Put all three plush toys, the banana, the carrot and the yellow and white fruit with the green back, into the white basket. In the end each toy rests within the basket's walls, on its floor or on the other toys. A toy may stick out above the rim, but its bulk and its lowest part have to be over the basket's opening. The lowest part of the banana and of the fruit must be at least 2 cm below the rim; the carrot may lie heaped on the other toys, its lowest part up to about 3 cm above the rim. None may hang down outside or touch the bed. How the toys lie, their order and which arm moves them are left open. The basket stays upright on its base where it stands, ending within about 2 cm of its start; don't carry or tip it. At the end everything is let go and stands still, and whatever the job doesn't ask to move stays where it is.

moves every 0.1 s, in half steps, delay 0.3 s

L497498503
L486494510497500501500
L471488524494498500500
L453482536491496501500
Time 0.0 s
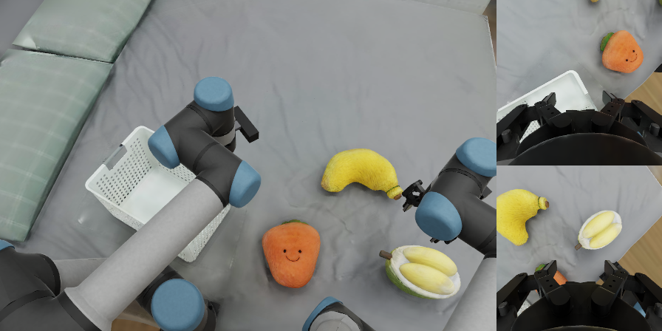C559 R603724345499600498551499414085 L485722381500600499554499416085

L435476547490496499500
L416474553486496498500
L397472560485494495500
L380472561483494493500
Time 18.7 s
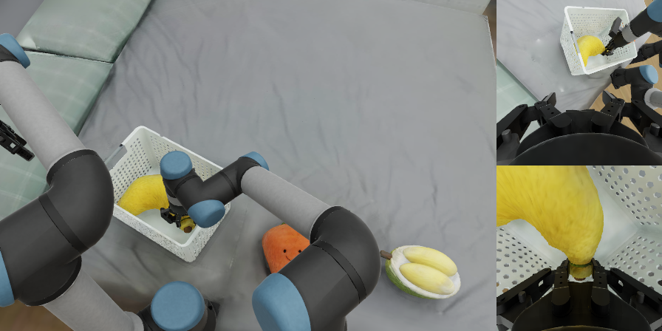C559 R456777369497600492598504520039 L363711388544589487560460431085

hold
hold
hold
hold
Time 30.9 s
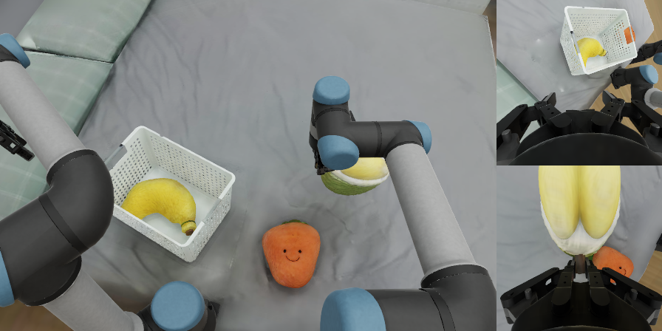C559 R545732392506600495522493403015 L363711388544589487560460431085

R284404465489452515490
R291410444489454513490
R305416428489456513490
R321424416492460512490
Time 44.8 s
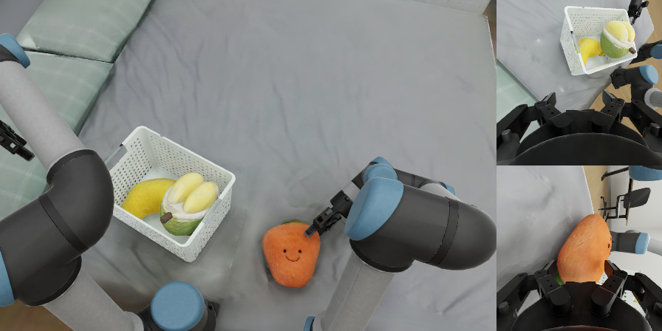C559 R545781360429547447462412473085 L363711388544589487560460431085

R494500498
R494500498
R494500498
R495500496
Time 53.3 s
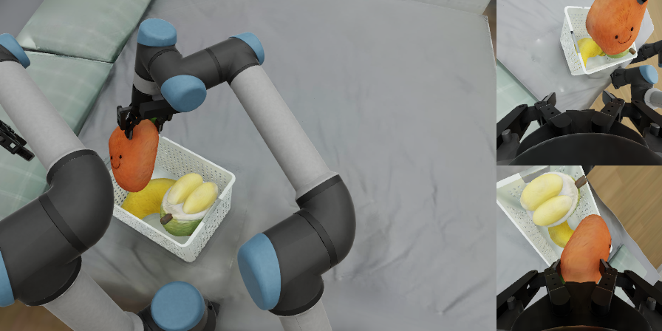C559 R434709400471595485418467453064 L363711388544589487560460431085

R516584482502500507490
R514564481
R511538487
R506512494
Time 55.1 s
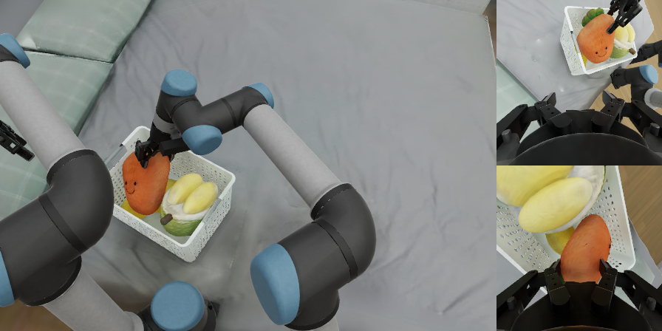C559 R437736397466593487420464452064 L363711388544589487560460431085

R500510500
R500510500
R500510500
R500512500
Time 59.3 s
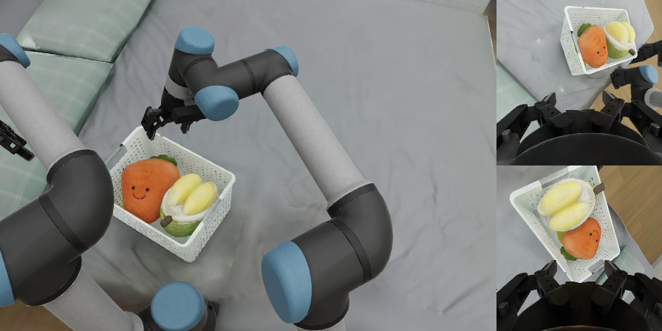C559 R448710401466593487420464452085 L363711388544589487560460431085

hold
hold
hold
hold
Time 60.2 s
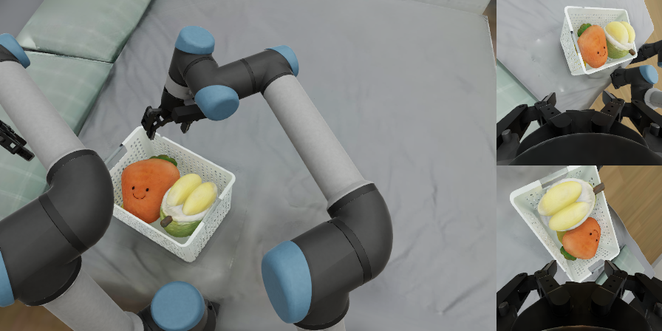C559 R448709401466593487420464452085 L363711388544589487560460431085

done
